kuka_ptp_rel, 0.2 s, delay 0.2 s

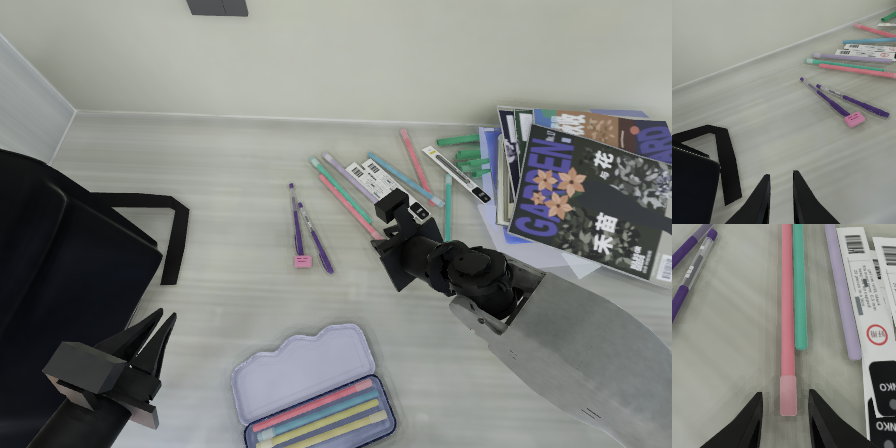R joints -18 -38 55 101 -42 -35 -9, 519 -25 21, 53 47 -71, 67 -75 0, 28. L joints -45 53 -9 -134 26 11 -25, 349 241 159, 90 -20 -39, -29 -93 -21, 14. Camera 304 37 550, 41 3 -91, 6 -100 -1

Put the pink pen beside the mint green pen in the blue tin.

R: PTP_REL {A1 -0.24, A2 0.40, A3 0.38, A4 -0.91, A5 0.07, A6 0.58, A7 -0.02}
R: GRIP(29.1)
L: GRIP(13.5)
